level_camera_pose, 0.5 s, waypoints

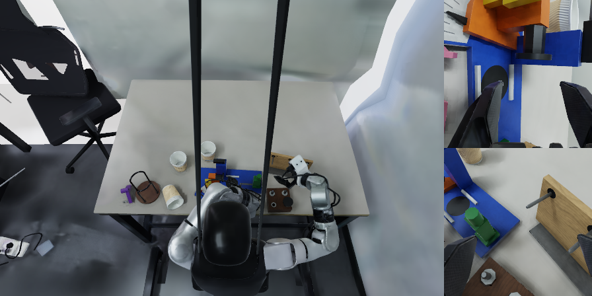R 227 912 438, -53 58 62, 77 2 64, 82. L 13 973 413, -32 50 81, 2 -85 53, 51. Camera 1061, -1 86 51, 100 2 0
R557728359447558562577502564082 L503743353468550581502415553051

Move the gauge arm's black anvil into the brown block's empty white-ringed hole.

L501744355465546582504414550052
